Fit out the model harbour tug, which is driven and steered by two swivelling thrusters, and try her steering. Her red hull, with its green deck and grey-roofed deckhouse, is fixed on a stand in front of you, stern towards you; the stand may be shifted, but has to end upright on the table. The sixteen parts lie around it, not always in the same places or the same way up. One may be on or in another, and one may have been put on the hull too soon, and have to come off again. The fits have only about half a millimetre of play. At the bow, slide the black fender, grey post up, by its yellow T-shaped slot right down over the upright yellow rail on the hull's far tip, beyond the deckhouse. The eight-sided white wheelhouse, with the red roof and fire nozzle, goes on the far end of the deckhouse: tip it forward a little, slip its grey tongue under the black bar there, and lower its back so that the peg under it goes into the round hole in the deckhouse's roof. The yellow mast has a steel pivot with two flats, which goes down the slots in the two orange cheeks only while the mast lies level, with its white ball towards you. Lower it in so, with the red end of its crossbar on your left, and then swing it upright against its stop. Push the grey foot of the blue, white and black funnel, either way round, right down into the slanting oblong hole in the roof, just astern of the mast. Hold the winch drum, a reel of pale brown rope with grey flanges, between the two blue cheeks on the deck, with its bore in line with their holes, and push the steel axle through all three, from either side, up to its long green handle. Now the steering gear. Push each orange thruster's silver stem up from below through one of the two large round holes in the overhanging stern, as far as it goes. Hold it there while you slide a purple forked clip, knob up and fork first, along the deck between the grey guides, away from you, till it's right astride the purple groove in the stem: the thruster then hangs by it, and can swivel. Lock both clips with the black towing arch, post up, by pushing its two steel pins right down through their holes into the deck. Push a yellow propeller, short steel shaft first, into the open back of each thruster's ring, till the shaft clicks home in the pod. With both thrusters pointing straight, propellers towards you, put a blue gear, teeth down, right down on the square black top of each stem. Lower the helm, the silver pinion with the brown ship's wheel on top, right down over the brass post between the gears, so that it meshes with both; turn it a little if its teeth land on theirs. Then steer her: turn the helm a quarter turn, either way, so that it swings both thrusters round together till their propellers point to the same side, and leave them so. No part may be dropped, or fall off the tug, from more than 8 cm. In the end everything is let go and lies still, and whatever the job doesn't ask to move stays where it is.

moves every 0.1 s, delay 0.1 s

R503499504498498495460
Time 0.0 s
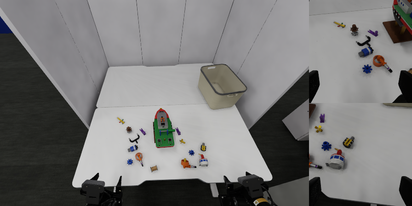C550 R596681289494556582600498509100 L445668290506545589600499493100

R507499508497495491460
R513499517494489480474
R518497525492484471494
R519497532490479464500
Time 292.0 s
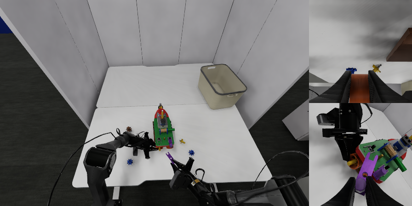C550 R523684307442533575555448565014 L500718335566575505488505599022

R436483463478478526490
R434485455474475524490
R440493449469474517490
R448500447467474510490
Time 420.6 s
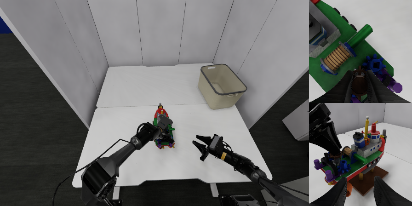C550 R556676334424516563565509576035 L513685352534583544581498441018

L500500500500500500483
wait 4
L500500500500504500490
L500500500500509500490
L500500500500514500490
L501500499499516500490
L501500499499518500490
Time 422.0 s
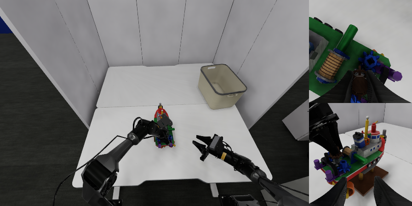C550 R556676334424516563565509576035 L515685352545583532560498420018

L501500498499523500490
L501500498499522500490
L501500498499522499490
L501500497499521499490
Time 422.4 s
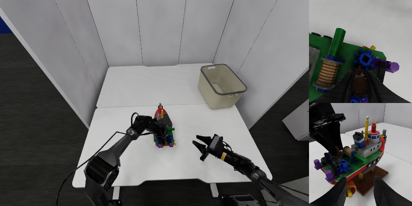C550 R556676334424516563565509576035 L516685351552583518535498406018

L501500497499520499490
L500500498499517500490
L500500498499516500490
L500500498499510499490
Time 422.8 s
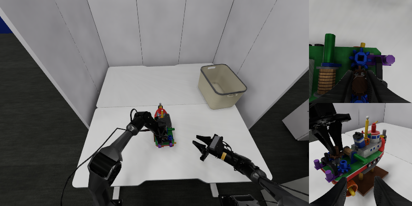C550 R556676334424516563565509576035 L517685350555583506514498401018

L500500498499505499490
hold
hold
hold
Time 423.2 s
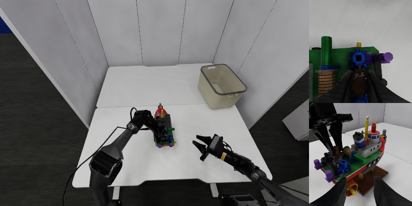C550 R556676334424516563565509576035 L518685349555583503508498400018

L501499499499500499514
L501499499500500500512
L501499499500500500510
hold
L498494500501499499500
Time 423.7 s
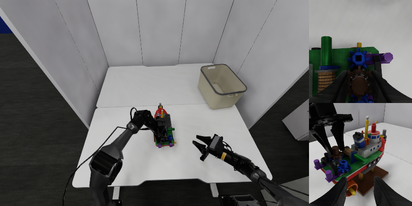C550 R556676334424516563565509576035 L518685350556583503508498400029

L497489501502499499500
L492480502505497498500
L486470504508494498500
L471472514511485501500
L457481523512476504500
L440491535515466507500
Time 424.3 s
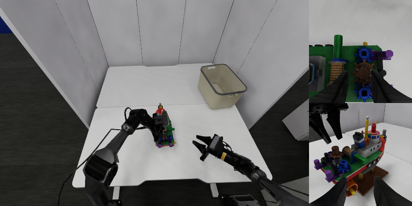C550 R556676334424516563565509576035 L512677352556582514516505401029

L429495542517460508500
L422490541521458506500
L419484539523459504500
L419474532528462501500
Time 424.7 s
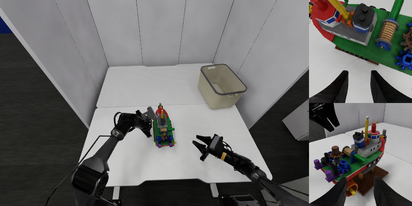C550 R556676334424516563565509576035 L492675362539582543549521415029

L420466527531464498500
L428456516536469493500
L434449507540474489500
L456448488540486483500
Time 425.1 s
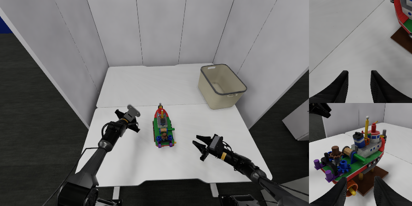C550 R556676334424516563565509576035 L461665370512560580580542457029

L476450473540497479500
L495460470532503482500
L510476471520509483500
L516491476509512488500
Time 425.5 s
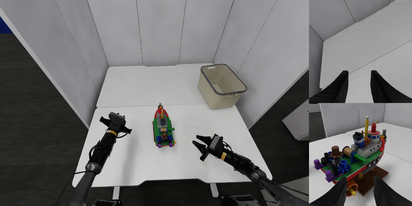C550 R556676334424516563565509576035 L450651362510523597591537481029

L528501461506519485500
L540515445501524481500
L548523435497527479500
L549530434491526480500
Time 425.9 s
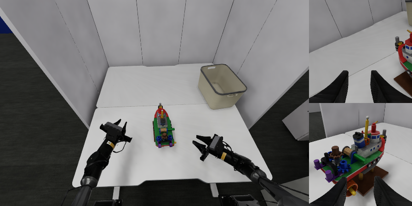C550 R556676334424516563565509576035 L457652350530514594592523468029

L547534435487524482500
L536530448487519487500
L527524459488515491500
L516514475493509495500
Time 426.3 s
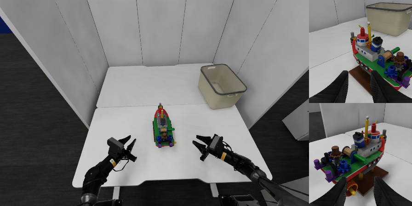C550 R556676334424516563565509576035 L469663333553517583584501446029

L510508485496505497500
L506504492499503499500
L505503494
L504502495
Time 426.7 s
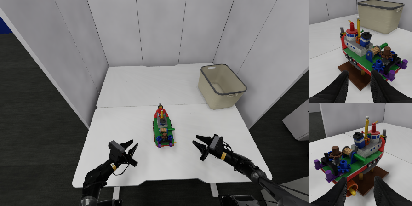C550 R556676334424516563565509576035 L472665330557518580582496443029

L504502495
L504501496
L503501497
L501501498
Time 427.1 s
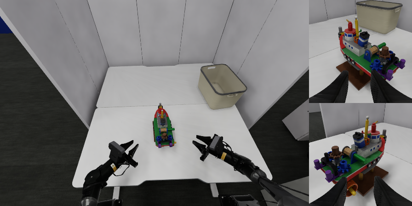C550 R556676334424516563565509576035 L472665329558518580582496442029

hold
hold
hold
hold
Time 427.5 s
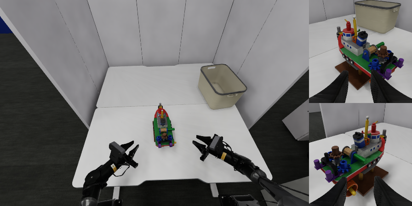C550 R556676334424516563565509576035 L473665328558518579581496441029

hold
hold
hold
hold
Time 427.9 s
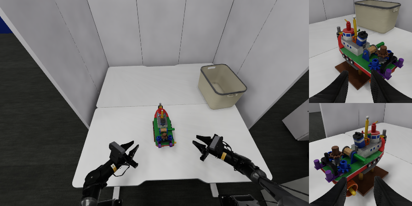C550 R556676334424516563565509576035 L473665328558518579581496441029

hold
hold
hold
hold
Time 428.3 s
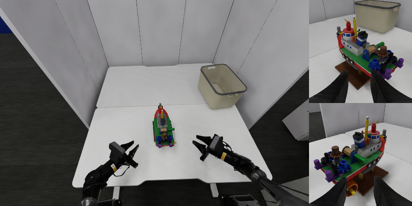C550 R556676334424516563565509576035 L473665328558518579581496441029

hold
hold
hold
hold
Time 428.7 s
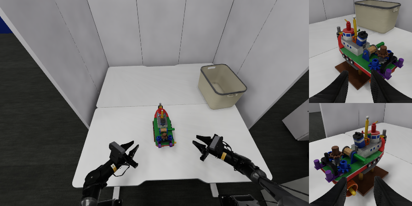C550 R556676334424516563565509576035 L473665328558518579581496441029

done
